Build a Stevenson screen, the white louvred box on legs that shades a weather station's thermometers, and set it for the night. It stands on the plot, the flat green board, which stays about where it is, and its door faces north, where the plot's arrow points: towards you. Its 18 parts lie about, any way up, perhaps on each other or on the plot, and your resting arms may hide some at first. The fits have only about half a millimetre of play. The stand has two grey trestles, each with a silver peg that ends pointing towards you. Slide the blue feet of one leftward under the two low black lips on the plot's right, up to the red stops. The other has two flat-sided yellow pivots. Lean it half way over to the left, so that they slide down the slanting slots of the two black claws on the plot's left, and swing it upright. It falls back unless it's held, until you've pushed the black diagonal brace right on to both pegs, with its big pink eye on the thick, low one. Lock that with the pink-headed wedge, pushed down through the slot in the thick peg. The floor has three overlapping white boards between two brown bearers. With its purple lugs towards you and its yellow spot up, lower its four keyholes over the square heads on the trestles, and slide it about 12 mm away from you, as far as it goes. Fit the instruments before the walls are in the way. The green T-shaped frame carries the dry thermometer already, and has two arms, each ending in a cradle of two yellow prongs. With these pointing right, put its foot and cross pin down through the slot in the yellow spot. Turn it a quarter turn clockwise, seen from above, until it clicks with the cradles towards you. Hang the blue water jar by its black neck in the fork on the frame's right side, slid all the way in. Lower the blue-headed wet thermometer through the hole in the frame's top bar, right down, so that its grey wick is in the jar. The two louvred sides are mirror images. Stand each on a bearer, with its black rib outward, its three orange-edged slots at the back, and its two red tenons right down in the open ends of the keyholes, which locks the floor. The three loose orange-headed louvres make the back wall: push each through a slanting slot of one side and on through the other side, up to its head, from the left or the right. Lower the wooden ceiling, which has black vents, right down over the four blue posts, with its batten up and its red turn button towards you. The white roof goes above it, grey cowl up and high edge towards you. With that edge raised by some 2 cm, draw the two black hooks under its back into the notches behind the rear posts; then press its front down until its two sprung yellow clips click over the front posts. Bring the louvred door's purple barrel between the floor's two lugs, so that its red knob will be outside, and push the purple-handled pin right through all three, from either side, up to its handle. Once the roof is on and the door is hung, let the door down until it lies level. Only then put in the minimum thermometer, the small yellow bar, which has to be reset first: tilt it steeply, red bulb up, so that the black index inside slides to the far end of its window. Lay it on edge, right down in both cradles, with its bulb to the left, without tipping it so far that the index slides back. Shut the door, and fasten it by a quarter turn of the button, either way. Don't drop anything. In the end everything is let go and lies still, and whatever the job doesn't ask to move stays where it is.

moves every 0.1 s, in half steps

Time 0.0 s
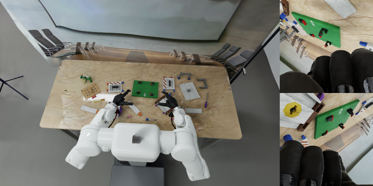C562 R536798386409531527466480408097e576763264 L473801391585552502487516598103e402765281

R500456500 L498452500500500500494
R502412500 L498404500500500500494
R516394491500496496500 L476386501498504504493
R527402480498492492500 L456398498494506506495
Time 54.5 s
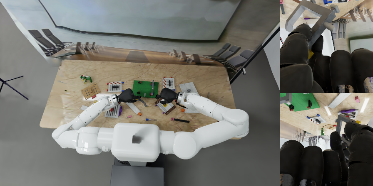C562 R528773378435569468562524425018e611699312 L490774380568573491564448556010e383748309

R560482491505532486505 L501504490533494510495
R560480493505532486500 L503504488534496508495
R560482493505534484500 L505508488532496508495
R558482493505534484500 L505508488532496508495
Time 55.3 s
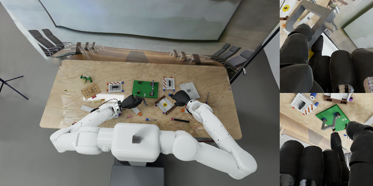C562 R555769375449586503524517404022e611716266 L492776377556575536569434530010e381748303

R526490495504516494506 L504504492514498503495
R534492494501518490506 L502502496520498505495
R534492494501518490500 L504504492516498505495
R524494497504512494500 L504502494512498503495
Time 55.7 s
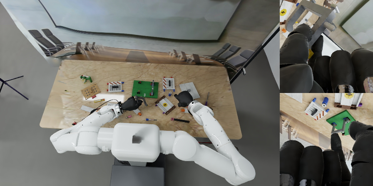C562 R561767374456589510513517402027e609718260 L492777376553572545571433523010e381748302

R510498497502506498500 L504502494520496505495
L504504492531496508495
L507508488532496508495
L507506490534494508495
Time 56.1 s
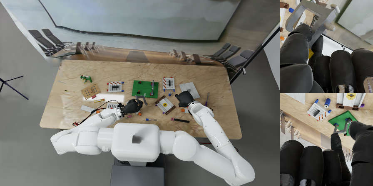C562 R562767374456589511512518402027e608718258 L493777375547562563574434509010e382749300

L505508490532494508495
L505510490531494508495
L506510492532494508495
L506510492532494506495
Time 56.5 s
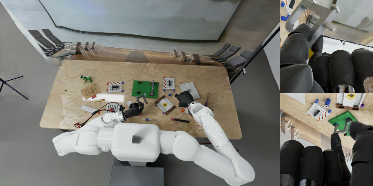C562 R562767373456589511512518402027e608718258 L495778374541546579578438496010e384752298

L504510492532494508495
L504510492532494508495
L504506496518496503495
L502506498
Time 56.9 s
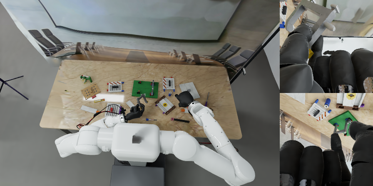C562 R562767373456589511512518402027e608718259 L496779373537534587581443488010e386754297

hold
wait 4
R482478509498486494500
R467456518495474486500
R459444528497468482500
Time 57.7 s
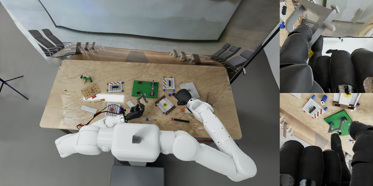C562 R557762375460592502524513404027e611715265 L495780373537533587581443488010e386754297

R458448530497468482500
R457460528497468484500
R455470526497470484500
R455482526497472484500
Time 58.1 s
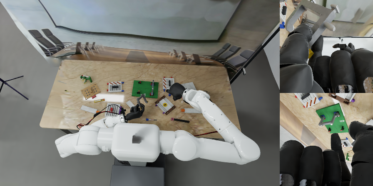C562 R548756380471595491546506411027e615707283 L495780373537533587581443488010e386754297

R453488525499470484500
R449494523497468484500
R445496523497468484500
R443496523497470486500
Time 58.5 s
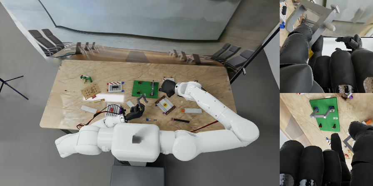C562 R537755384485598484565498424027e614696301 L495780373537533587581443488010e386754297

R441498521497470486500
R437500517497468484500
R433500516495468486500
R431500514495468486500
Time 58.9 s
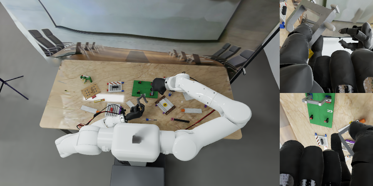C562 R524755387499598479580488441027e606687319 L495780373537533587581443488010e386754297

R431502514497470486500
R428508510497470488500
R430514508497470488500
R434522504497472488500
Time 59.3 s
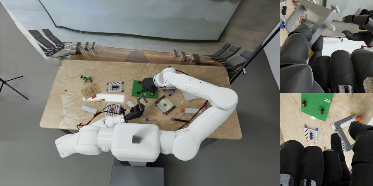C562 R510757388513597478589479459027e594682334 L495780373537533587581443488010e386754297

R436528502497474490500
R444528501498478492500
R466518502498488494500
R474516501498490496496
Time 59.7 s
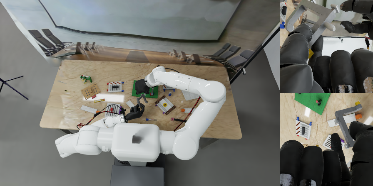C562 R500762389520596479592474471027e584682343 L495780373537533587581443488010e386754297

R474518499500490496500
R474518497500490496500
R478514499500490498500
R482510499500492498500
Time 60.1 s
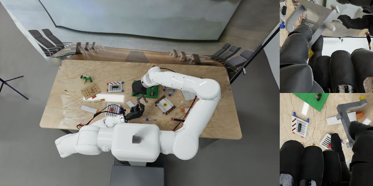C562 R496765388524595480593472477026e579683346 L495780373537533587581443488010e386754297

R484510499498494498500
R486508499
R488508501500496498500
R488508501500494498500
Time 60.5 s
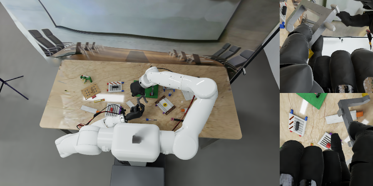C562 R493766388526595480594470481026e576684348 L495780373537533587581443488010e386754297

R488508501500494498500
R492504500
hold
hold
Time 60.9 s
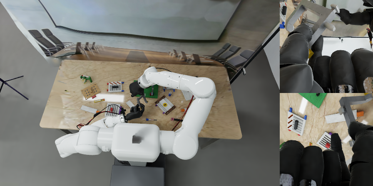C562 R492767388527594480594470482026e575684349 L495780373537533587581443488010e386754297

hold
R504518496
R506532492
R507528490
R508524492
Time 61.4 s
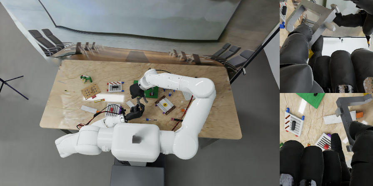C562 R493771387527594481594470483026e575686350 L495780373537533587581443488010e386754297

R506522494
R506524492500500498500
R506518494
R506516496
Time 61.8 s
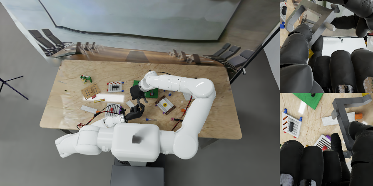C562 R493775386527594481594469483026e576688350 L495780373537533587581443488010e386754297

R504512494500500498496
R503512490
R501510490500500500493
R501508490500500500495
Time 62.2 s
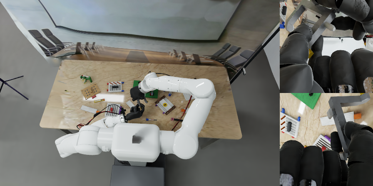C562 R493777384527594481594470483016e576688350 L495780373537533587581443488010e386754297

R504504494500500500485
R504504498500500498487
R504502500500502498494
R504502500500502498494
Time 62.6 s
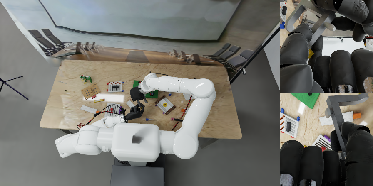C562 R493777384527594481594469482011e576688350 L495780373536533587581443488010e386754297

R504502500500500500494
R504502500
hold
R504502500
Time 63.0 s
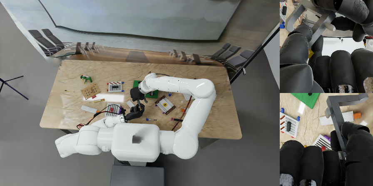C562 R493777384527594481594470482011e576688350 L495780373537533587581443488010e386754297

R504502500
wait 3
L496496500500500500514
L494494502500500500506
L492492502500500500513
R496498500 L492492502500500502510
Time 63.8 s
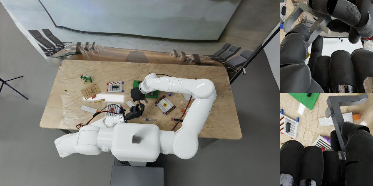C562 R494778384528594481593469482011e576688350 L495779373537534587581442488017e385753297

R496498500 L489490487500502502505
R496498500 L487488475
R496498500 L486492473
R496498500 L493496484
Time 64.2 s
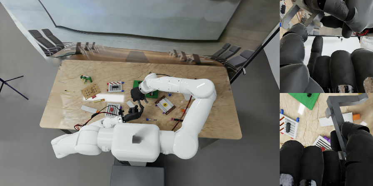C562 R494778384528594481593469482011e576688350 L493776369537534586581443488019e382750295

L493496486
L493496486
L493496484
L493496486
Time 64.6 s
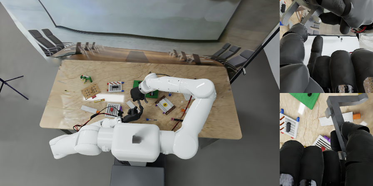C562 R494777384527594481594469482011e576688350 L492776366537534586581443488019e381749294

L493496486
L493496486
L495496490
L498498494
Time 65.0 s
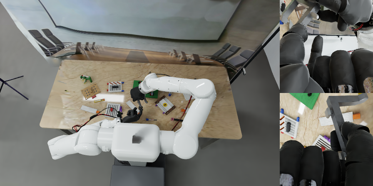C562 R493777384527594481594469482011e576688350 L491775364537534586581443488019e379747293

hold
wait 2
R491480523506494496494 L494506502498496506500
R480462543514488493494 L488514507497494512500
R475448555520486493494 L488516507497494514500
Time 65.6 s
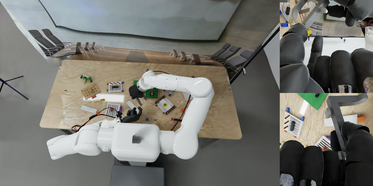C562 R491773389532594488593467486011e572686351 L489777365533537587584447491019e379746293

R484464537512490495494 L492510504499496510500
R480476543512490495494 L495516514495494514500
R475482557518484491494 L491530527493490522500
R475484549516488493494 L493520524497492516500
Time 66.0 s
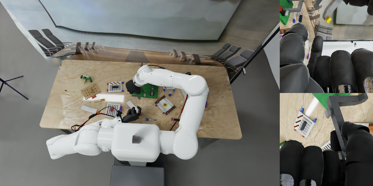C562 R487769397536593499593464491011e566684353 L488781368524544587590457497019e378745293

R477490549514488495494 L496520528497490518500
R475494559518484493494 L494530536493488524500
R480498541512488493494e454488507 L497516526495492514500
R478504541512488493494e450488505 L498518528497492516500
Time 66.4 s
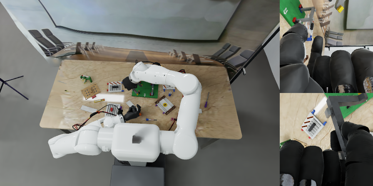C562 R482768407540591513592460496011e556684355 L486787374510550586596471505019e380748295

R479506561520486491494 L494532536493488524500
R485504547514490493494 L498520528497492516500
R486520539512490493494 L498522528495492516505
R483534551516486491494 L492538534491488527505
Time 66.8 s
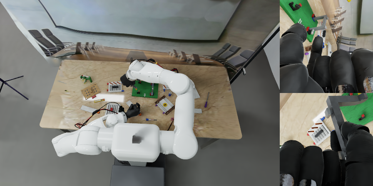C562 R478769417542587526590457499011e548685356 L484792379498554584598485512021e383751298

R488526531508492496494e458512504 L497520526497492516500
R491536525506496496494e464516504 L501516522497494512500
R494550534510492493494 L495528526493490518500
R489558527508492496494 L498526528495490518500
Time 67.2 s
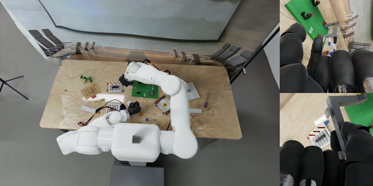C562 R474778424543583535588453502011e539691358 L482798385483556581598501520023e388755302

R495564520506494496494 L499524526497492516500
R495568518506496496494 L498526528495492518500
R497576516504496496494 L498526528495490518500
R499548510 L501514520497494510500
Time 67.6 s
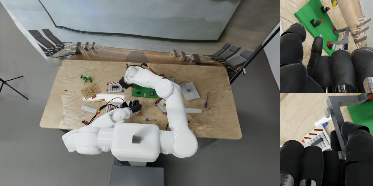C562 R472791428544581539587451504011e533701358 L481803391470555578595514526023e394759306

R501546510504498498494 L501518518497496512500
R499550516506496498494 L497522520495494516500
R500556508 L499520520495494514500
R501544510502498498494 L501516518497494510500
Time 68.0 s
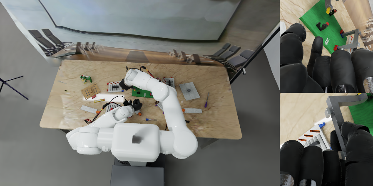C562 R472800430543580542587450504011e529709357 L480807394462554575592524530023e398761309

R502528508 L501510512498496508500
R508524502 L504504506e503498516
R512520501502498498494 L504502502e497494512
R512518501
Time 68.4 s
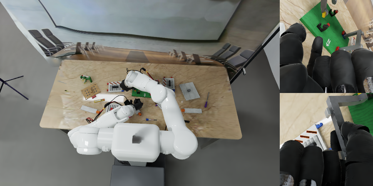C562 R472805430543579544587450504011e527712356 L481808395460554574591526531023e399762311

R512516501 L498504500
R512514503
R512514501
R514514503
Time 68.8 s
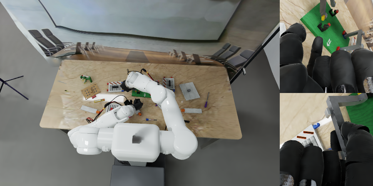C562 R474807431543579544586450505011e527714356 L481808395460554574591527531023e399762311

R512512501e512516499
R510508501e512512501
hold
hold
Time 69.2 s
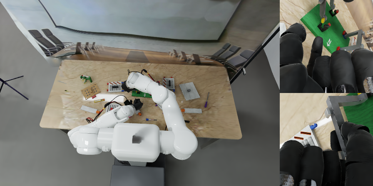C562 R475809431544579544586450505011e529716356 L481808395460554574591527531023e399762311

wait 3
R504502502
R504504502502502498494
R506506500
R506508496
R506508496
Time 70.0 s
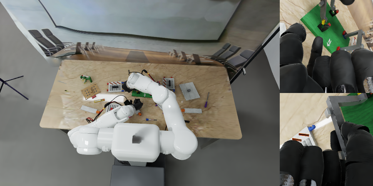C562 R476810431545578544586449503011e529716356 L481808395460554574591527531023e399762311

R506508498
R504508498
R506508498
R508506500
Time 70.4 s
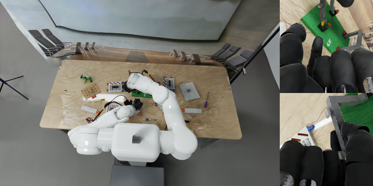C562 R476810431544578544586449503011e530717356 L481808395460554574591527531023e399762311

R500500500
hold
hold
hold
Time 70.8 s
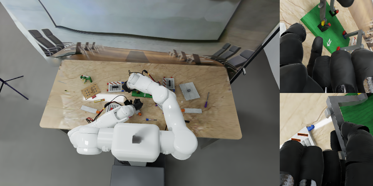C562 R476810431544578544586449503011e530717356 L481808395460554574591527531023e399762311

hold
R498498500
R496496500
R496496498
R496498498500498502494
R500500498
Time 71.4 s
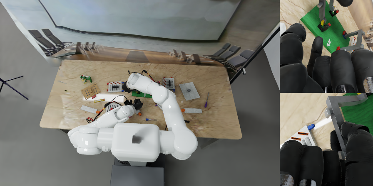C562 R476810430544578544586449504011e529717356 L481808395460554574591527531023e399762311

R504500500
R506502500
R506504500
R506504500
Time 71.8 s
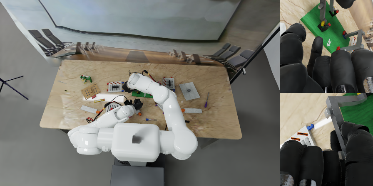C562 R476810430544578544586450504011e530717356 L481808395460554574591527531023e399762311

R506506500
R506506500
R508508500
R500500500
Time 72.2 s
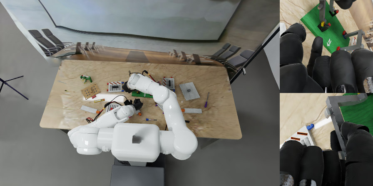C562 R476811430543578545586450504011e530717356 L481808395460554574591527531023e399762311

R500500500
hold
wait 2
R498498500
R496496500
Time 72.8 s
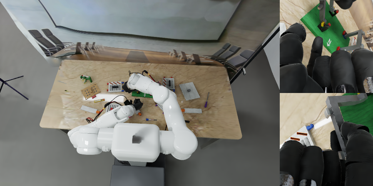C562 R476811430544578544586449504011e530717356 L481808395460554574591527531023e399762311

R496494500500502502494
R496494500
R500496500
R502500500
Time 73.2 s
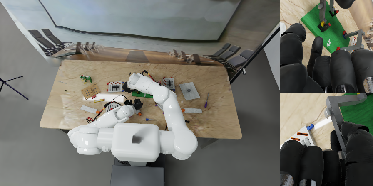C562 R476811430544578544586450503011e530717356 L481808395460554574591527531023e399762311

R502502500
R504502500
R506504500
R506506500
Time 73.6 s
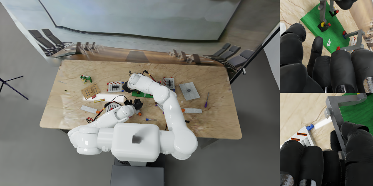C562 R477811430543579544587450503011e531717356 L481808395460554574591527531023e399762311

R506506500
R508508500
R512512501
R500500500
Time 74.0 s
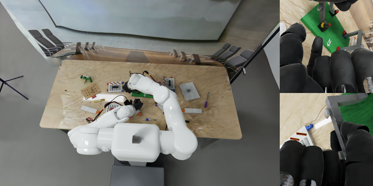C562 R477812430543579544587450503011e531717356 L481808395460554574591527531023e399762311

R500500500
R496498500
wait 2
R496496500
R494494500
R494492500498500504494
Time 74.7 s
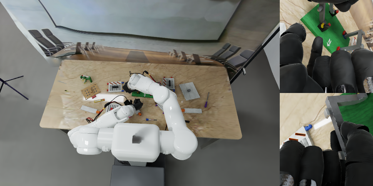C562 R477812430544579544587450503010e531717356 L481808395460554574591527531023e399762311

R494492502496502504494
R498496502
R500500500
R502504500
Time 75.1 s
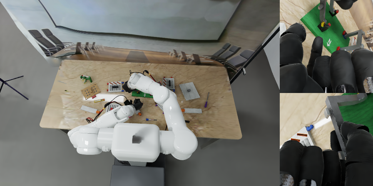C562 R477811430543580542587451503010e530717356 L481808395460554574591527531023e399762311

R502504500
R504506498
R506508498
R500500500
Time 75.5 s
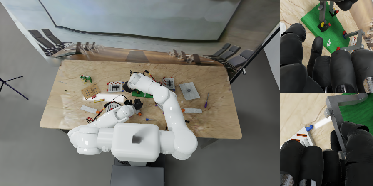C562 R477812430543580542587452503010e531718356 L481808395460554574591527531023e399762311

R500500500
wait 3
R502502500
R504504500
R506506498
R508508498
